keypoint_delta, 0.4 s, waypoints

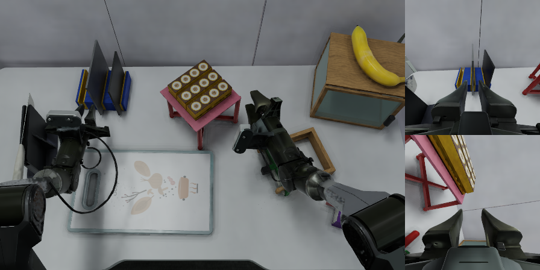R 109 823 459, -33 21 92, 19 -94 28, 37. L -307 875 468, 5 31 95, 100 1 -5, 22. Camera 999, -1 91 41, 100 2 0

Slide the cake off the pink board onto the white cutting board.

R460538447469465498443467471 L500500500504500500495500500
